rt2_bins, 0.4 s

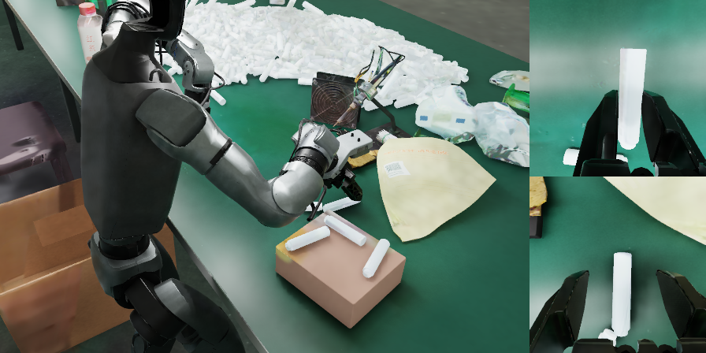R 340 -149 42, 57 -4 -82, -6 -100 0, 56. L 127 143 55, -23 -1 -97, -4 100 0, 17. Camera -211 -748 693, 40 68 -61, 86 -51 0

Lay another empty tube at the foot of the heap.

0 95 141 147 128 100 179 0 140 115 134 126 142 180 243
